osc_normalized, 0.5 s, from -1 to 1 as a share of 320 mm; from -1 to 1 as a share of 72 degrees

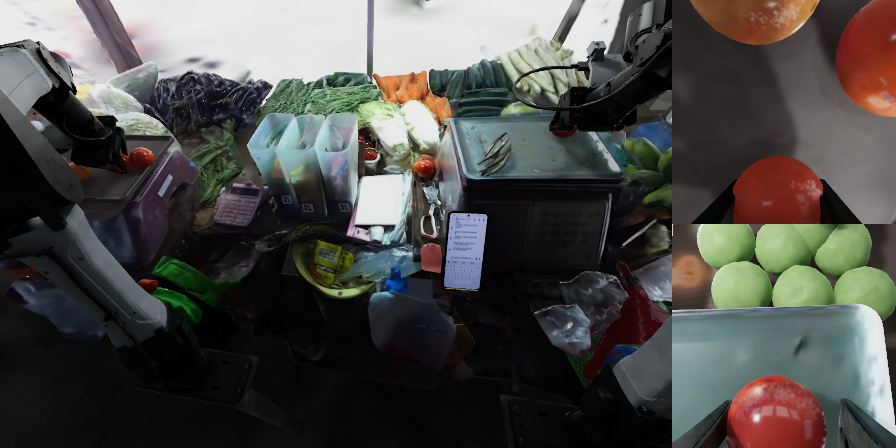R 503 -348 298, 60 1 -80, 2 -100 0, 50. L 341 573 285, 29 23 -93, 90 26 35, 35. Camera -77 3 651, 62 16 -77, 16 -98 -7

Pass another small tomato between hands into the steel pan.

[-0.067, 0.008, 0.154, 0.004, -0.050, 0.042, -0.05, 0.001, 0.001, -0.002, 0.001, -0.002, 0.000, 0.43]
